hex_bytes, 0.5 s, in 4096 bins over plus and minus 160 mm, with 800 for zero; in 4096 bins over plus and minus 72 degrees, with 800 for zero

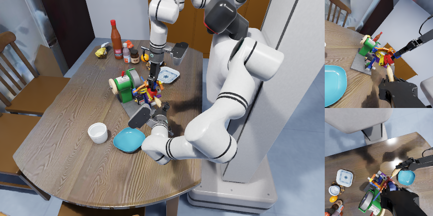R -47 551 695, -13 98 12, -37 6 -93, 26. L -14 627 631, 1 35 94, 68 -69 25, 21. Camera 807, -1 71 70, 100 1 0

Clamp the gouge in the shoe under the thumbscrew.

80C80F81282A7D8CB2B357FD7FB800800800800FFF
